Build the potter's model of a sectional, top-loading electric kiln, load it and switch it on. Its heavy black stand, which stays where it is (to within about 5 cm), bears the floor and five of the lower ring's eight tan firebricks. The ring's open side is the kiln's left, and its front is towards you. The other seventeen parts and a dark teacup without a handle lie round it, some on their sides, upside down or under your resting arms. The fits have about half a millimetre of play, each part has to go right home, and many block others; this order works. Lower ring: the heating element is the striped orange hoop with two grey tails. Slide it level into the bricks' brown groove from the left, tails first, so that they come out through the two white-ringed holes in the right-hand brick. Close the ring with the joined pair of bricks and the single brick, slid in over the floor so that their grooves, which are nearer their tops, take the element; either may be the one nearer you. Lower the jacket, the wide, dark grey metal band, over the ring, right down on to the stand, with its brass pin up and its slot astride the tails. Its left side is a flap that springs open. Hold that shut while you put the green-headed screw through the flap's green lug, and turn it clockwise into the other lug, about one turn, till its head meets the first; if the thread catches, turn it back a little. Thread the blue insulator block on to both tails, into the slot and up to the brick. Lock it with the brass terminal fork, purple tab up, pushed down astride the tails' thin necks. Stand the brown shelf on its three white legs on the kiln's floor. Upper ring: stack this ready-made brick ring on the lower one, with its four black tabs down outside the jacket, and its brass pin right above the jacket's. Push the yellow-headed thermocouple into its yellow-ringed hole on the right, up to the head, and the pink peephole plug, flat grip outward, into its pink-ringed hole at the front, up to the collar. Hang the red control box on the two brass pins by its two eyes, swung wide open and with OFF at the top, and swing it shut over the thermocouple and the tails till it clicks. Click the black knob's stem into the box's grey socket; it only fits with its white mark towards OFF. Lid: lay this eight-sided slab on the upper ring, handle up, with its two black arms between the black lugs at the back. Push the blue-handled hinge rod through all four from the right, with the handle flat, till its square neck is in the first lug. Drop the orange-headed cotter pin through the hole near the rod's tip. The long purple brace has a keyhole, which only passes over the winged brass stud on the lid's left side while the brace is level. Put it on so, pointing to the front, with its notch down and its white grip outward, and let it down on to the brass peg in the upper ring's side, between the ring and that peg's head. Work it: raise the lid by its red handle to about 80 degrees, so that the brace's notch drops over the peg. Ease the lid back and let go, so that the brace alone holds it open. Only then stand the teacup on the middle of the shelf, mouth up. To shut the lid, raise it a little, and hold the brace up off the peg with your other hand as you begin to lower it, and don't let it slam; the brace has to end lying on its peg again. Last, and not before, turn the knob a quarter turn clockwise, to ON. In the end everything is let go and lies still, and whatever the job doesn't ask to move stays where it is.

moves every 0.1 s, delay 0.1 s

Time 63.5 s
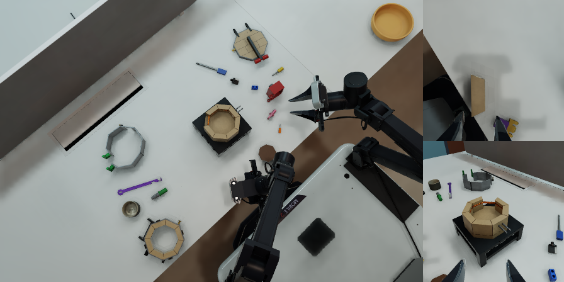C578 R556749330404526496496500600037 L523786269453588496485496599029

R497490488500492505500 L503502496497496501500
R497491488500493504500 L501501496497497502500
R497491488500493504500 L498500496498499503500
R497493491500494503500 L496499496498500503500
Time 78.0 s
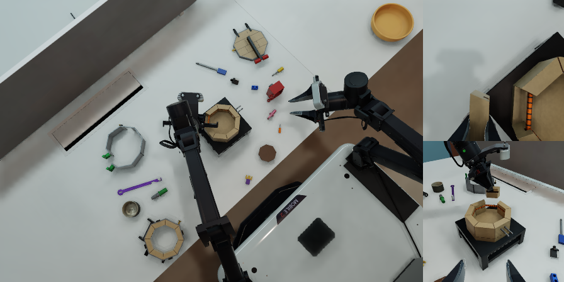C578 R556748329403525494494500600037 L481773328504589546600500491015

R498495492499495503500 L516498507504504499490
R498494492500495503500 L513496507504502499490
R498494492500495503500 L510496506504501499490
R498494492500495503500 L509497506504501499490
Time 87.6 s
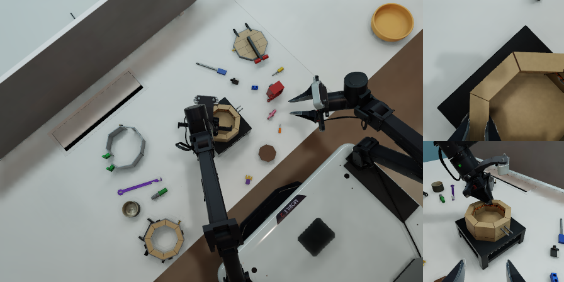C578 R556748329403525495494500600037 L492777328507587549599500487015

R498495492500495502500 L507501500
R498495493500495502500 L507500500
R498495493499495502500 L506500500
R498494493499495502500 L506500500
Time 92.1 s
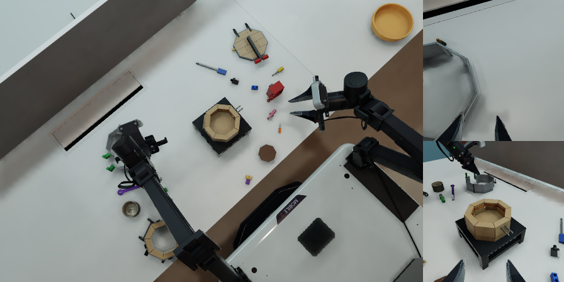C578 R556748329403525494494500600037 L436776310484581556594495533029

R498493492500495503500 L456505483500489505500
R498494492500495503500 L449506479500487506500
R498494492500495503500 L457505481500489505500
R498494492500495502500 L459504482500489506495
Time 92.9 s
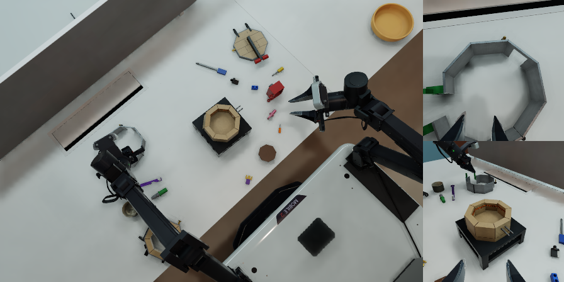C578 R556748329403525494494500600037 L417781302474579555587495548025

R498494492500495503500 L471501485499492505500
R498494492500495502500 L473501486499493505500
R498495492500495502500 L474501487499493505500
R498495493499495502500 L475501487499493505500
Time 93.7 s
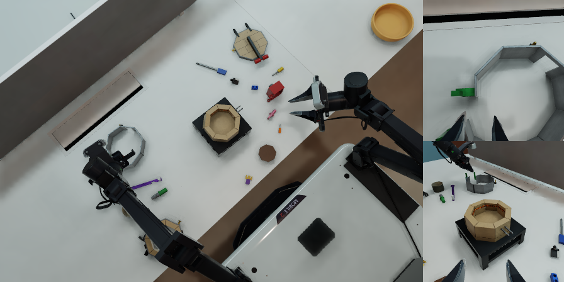C578 R556748329403525494494500600037 L409783298470578555584494554025

R498494492500495502500 L481500489498494505500
R498495492500495502500 L483499490498495505500
R498495493499495502500 L483499490498495505500
R498494493500495503500 L483499490498495505500
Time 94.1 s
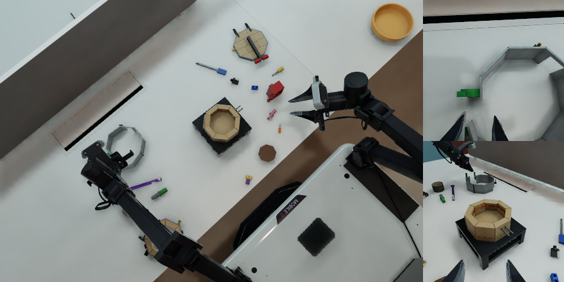C578 R556748329403525494494500600037 L408783298470578555584494554025

R498494492500495503500 L483499490498495505500
R498494492500495503500 L483500490498495505500
R498494492500495503500 L483500489498495505500
R498494492500495502500 L484500489498495504500
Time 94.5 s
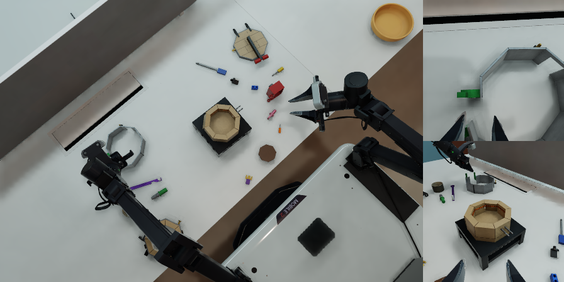C578 R556748329403525494494500600037 L408783298469578555584494554025

R498495492500495502500 L484500489498495504500
R498495493499495502500 L484500489498495504500
R498494493500495503500 L484500489498495504500
R498494493500495503500 L484500489498495504500
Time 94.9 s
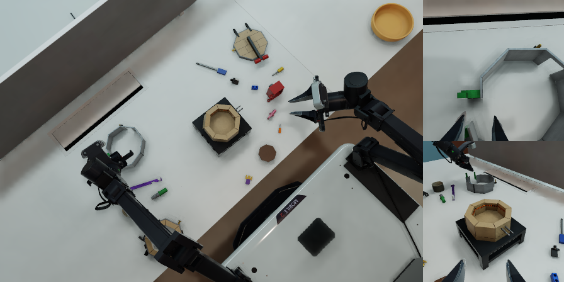C578 R556748329403525494494500600037 L408783298469578555584494555025

R498494492500495503500 L484500489498495504500
R498494492500495503500 L487500491498496504500
R498494492500495503500 L493500496499498503500
R498494492500495503500 L497500499
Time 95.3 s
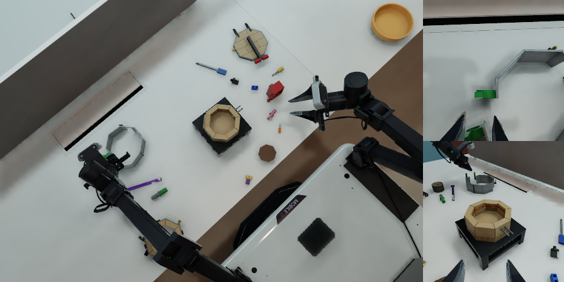C578 R556748329403525494494500600037 L405783296465577553582497558025

R498495492500495502500 L498500499
R498495492500495502500
R498495493499495502500 L498500499
R498495493499495502500
R498494492499495503500
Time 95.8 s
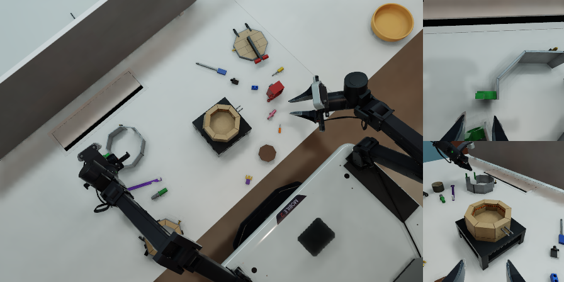C578 R556748329403525494494500600037 L404783296465577553582498558025

R498494492500495503500
R498494492500495503500
R498494492500495502500
R498494492500495503500
R498495493500495502500
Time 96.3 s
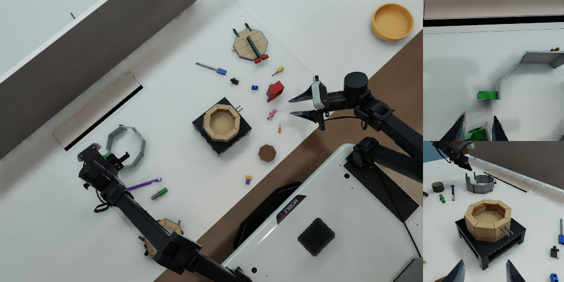C578 R556748329403525494494500600037 L404783295464577552581498558025

R498494493500495503500
R498495492500495503500 L497507504499500500500
R498494492500495503500 L495512507499499500500
R498494492500495502500 L495514508
R498495492500495502500 L496510507499499501500
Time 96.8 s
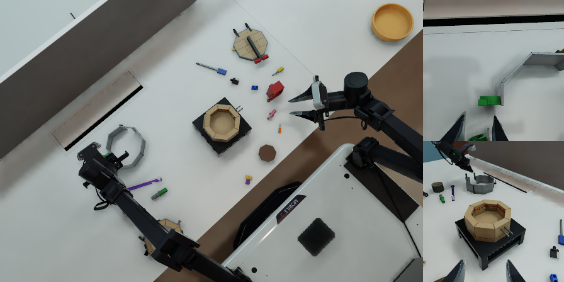C578 R556748329403524494494500600037 L403786297464578551581499559025

R498495493499495502500 L496505506
R498494493499495502500 L496504505
R498494492500495503500 L496505505
R498494492500495503500 L497505505
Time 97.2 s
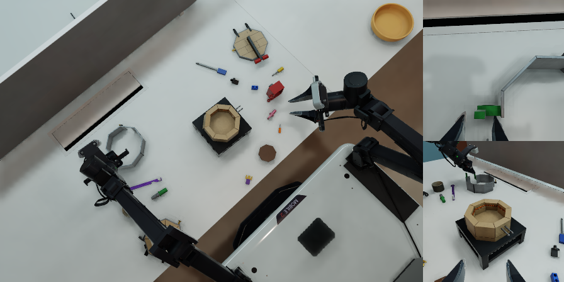C578 R556748329403525494494500600037 L401789299463578550581501559025

R498494492500495503500 L497505505
R498494492500495503500 L497504505
R498494492500495503500 L499502503
R498495493500495502500
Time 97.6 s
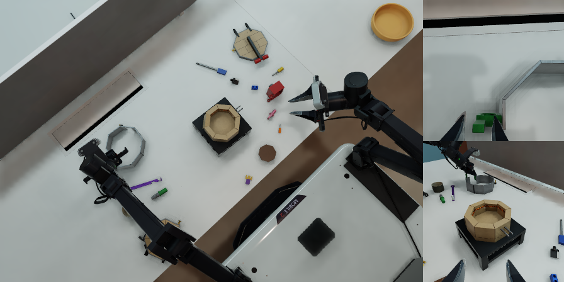C578 R556748329403524494494500600037 L400791300463578550581501559025

R498495493500495502500
R499495492499495502500
R498494492499495503500
R498494492499495503500
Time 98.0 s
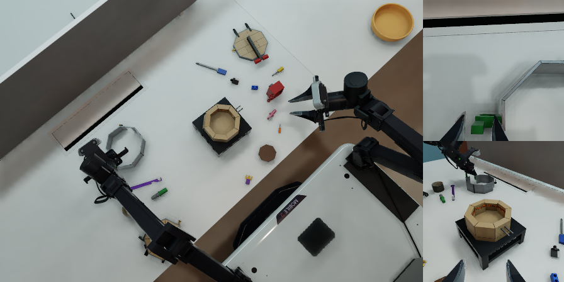C578 R556748329403525494494500600037 L400791301463578550581501559025

R498494492500495503500
R498495492500495502500
R498495492500495502500
R498495492500495502500
R498495493499495502500
R498495493499495503500
R498494492500495503500
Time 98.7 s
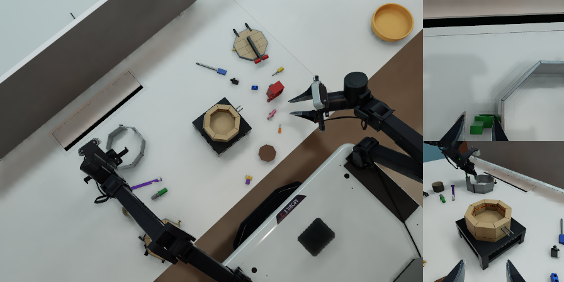C578 R556748329403525494494500600037 L400791301463578550581501559025

R498493492500495503500
R498494492500495502500
R498495492500495502500
R498495493500495502500
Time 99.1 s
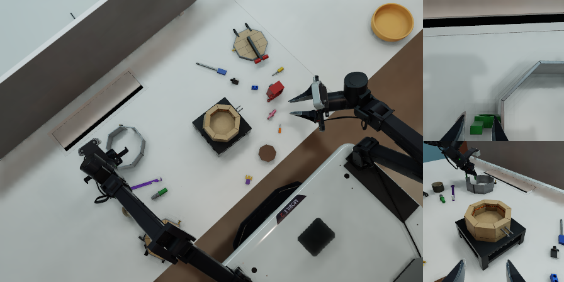C578 R556748329403525494494500600037 L400791301463578550581501559025

R498494493499495503500
R498494493499495503500
R498494492500495503500
R498494491500495503500
R498494492500495503500
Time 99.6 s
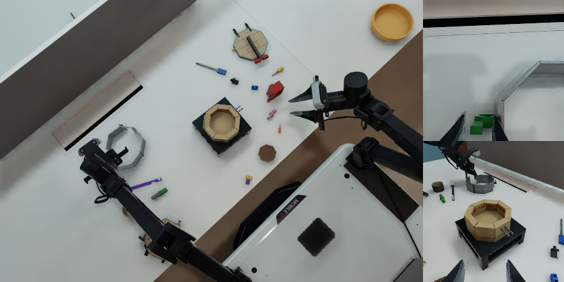C578 R556748329403525494494500600037 L400791301463578550581501559025

R498494493500495502500
R498495493499495502500
R498495492499495502500
R498494492499495503500
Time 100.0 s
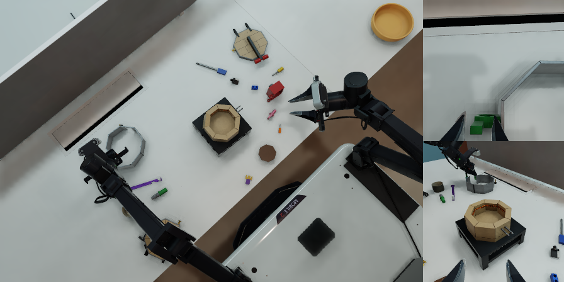C578 R556748329403525494494500600037 L400791301463578550581501559025

R498494492500495503500
R498494492500495503500 L499500500500500500475
R498495492500495502500 L499500500500500500475
R498495492500495502500 L500500499500500500489
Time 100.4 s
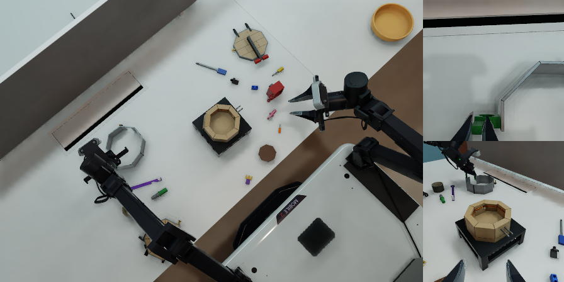C578 R556748329403525494494500600037 L400791301462578550581501559010

R499495493499495502500 L500500500500500499492
R499495493499495502500 L500500500500500500492
R498494492499495503500 L500501500500500500492
R498494492500495503500
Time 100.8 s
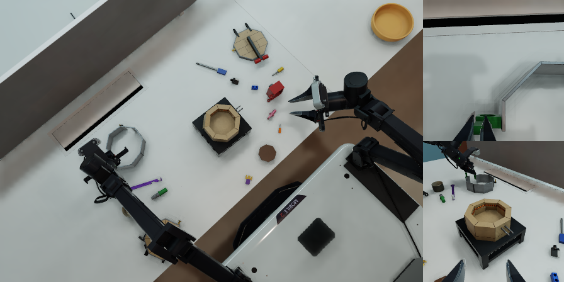C578 R556748329403525494494500600037 L400791301462578550581501559009

R498494492500495503500
R498494492500495503500
R498494492500495503500
R498495492500495502500
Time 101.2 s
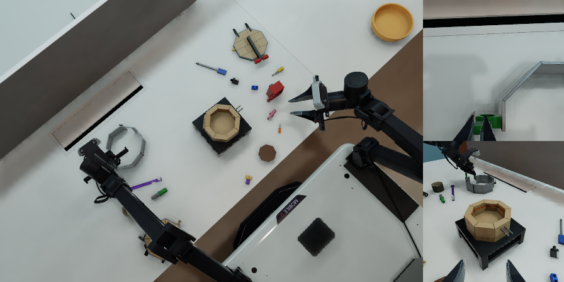C578 R556748329403525495494500600037 L400791301462578550581501559009

R498495492500495502500
R498495492499495502500
R498495493499495502500
R498495493499495503500
R498494492500495503500
R498494491500495503500
R498494492500495502500
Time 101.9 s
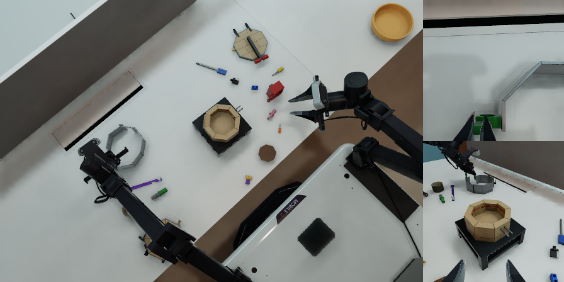C578 R556748329403525495494500600037 L400791301462578550581501559009

R498495493500495502500
R498495493499495502500
R498494492499495503500
R498494492500495503500
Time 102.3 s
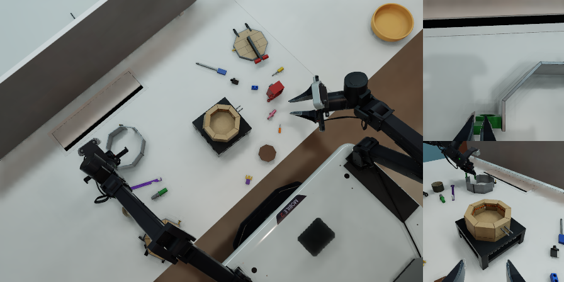C578 R556748329403525494494500600037 L400791301462578550581501559009

R498494492500495503500
R498495492500495502500
R498495492500495502500
R498495492499495502500
R498495493499495503500
R498495493500495503500
R498494492500495503500
R498494491500495502500
R498495492500495502500
R498495493499495502500
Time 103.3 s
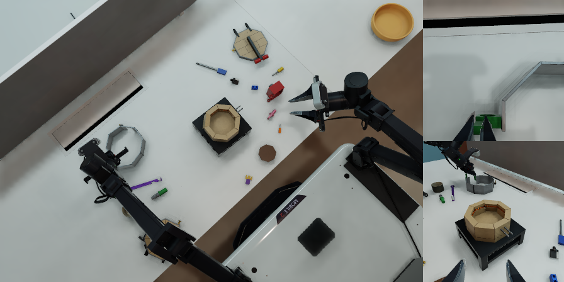C578 R556748329403524494494499600037 L400791301462578550581501559009

R498495493499495502500
R498494492499495503500
R498494492500495503500
R498494492500495503500
R498494492500495502500
R498494492500495502500
R498495493499495502500 L501486500
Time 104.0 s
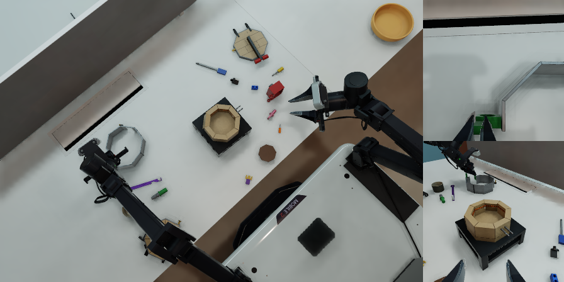C578 R556748329403525494494500600037 L400791301462578550581501559009

R498494493500495503500 L503472500
R498494492500495503500 L518462505501505499492
R498493492500495503500 L532456510502509499492
R498494492500495503500 L544453516502513500492
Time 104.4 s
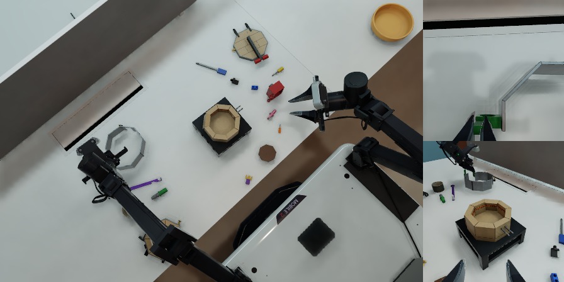C578 R556748329403525494494500600037 L402784300463579549581502558009

R498494492500495503500 L551458519502514499492
R498494493500495503500 L548468516501513498492
R498495493500495502500 L541475513501511498492
R498495492500495502500 L536477510501510499492
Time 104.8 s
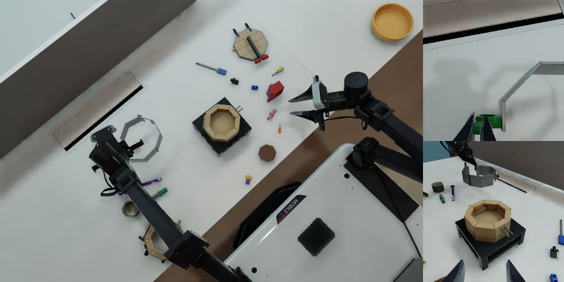C578 R556748329403525494494500600037 L419771306471579555589502545009

R498495492499495502500 L536478510501510499492
R498495493499495503500 L538478512502510499492
R498494493500495503500 L539478513502510498492
R498494492500495503500 L540480514502511498492
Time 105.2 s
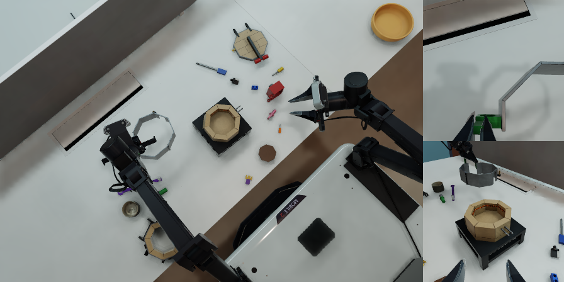C578 R556748329403525494494500600037 L430765310476579557593502536009

R498494492500495502500 L540482513502511498492
R498495492500495502500 L539481513502511499492
R498495492499495502500 L540483514502511499492
R498494493499495503500 L541486514501511498492
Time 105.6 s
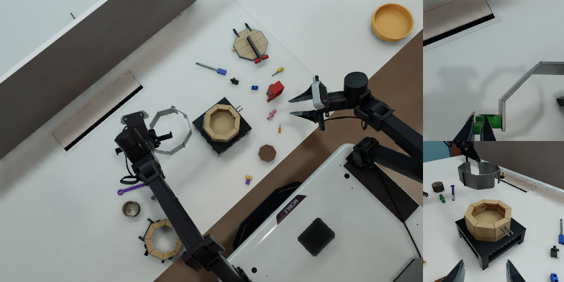C578 R556748329403525494494500600037 L444760315484579559597502524009

R498494493500495503500 L540486514502511498492
R498494492500495503500 L541487514502511498492
R498494492500495503500 L541489515503511499492
R498494492500495502500 L540490515502511499492
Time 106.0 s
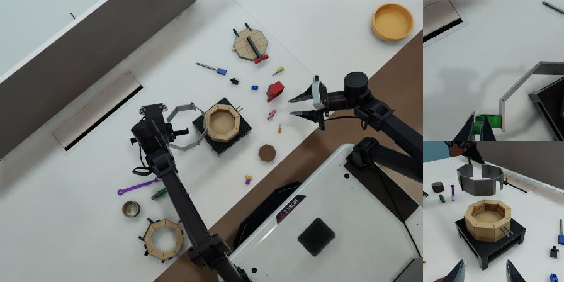C578 R556748329403525494494500600037 L457758320492579560599501512009

R498495492500495502500 L540493516502512498492
R498495492499495502500 L540495516502512498492
R498495493499495503500 L537499515502511498492
R498495493500495503500 L524500510501507498492
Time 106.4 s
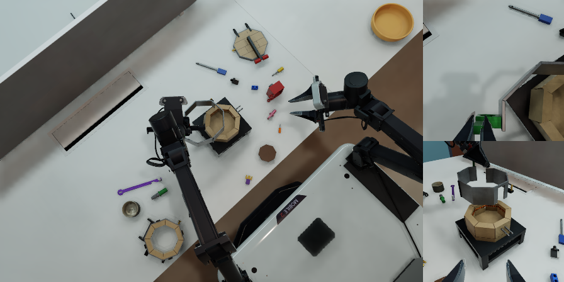C578 R556748329403525494494500600037 L471757325499579562600502499009

R498494492500495503500 L520500509501506498492
R498494492500495502500 L519501509501506498492
R498495492500495502500 L519501509502506498492
R498495492499495502500 L520500509502506498492
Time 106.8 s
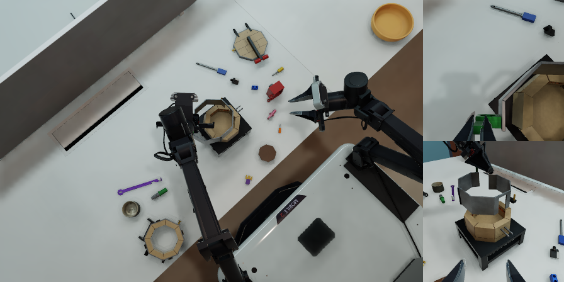C578 R556748329403525494494500600037 L478759328503579561600501493009

R498494493499495502500 L515498508502505498492
R498494493499495503500 L511501505501504498492
R498494492500495503500 L509503504501503498492
R498494491500495503500 L508503503502503498492
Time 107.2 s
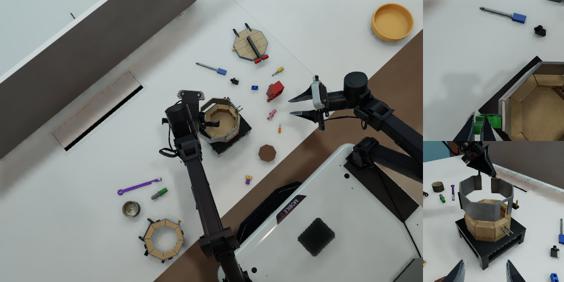C578 R556748329403525494494500600037 L482760330506579561599501489009

R498495492500495502500 L508504503502503498492
R498495493500495502500 L508503503502503498492
R498495493499495502500 L508499504503503498492
R498495492499495503500 L507498502502502498492
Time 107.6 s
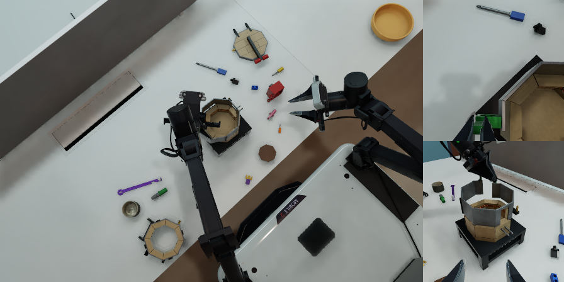C578 R556748329403525494494500600037 L483763331507579561599501488009

R498494492500495503500 L505497500
R498494492500495503500 L505497499
R498494492500495502500 L505497499
R498494492500495502500 L505497499
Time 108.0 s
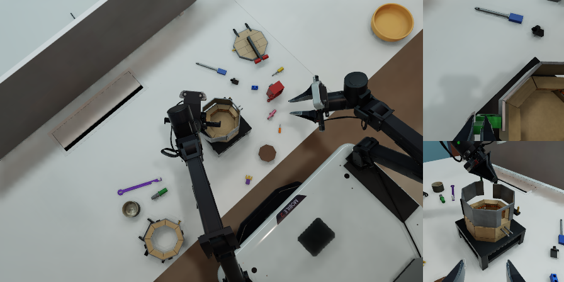C578 R556748329403525494494500600037 L483763331508578562599500487009

R499495493500495502500 L505497499
R498494493500495503500 L505497499
R498494492500495503500 L505497499
R498494492499495503500 L505497499
R498494492499495503500 L504497499
